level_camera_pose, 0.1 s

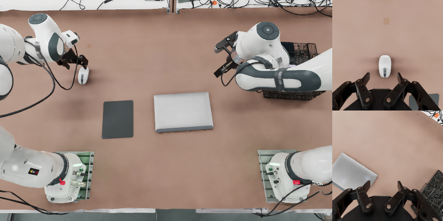R 267 836 487, -11 98 17, 81 -1 58, 88. L -490 936 565, 0 100 -1, 100 0 0, 88. Camera 1022, -1 95 32, 100 1 0
R567709372489598517581499558088 L377734391500600499600500500088

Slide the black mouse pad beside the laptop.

R556711368487597520578498563088
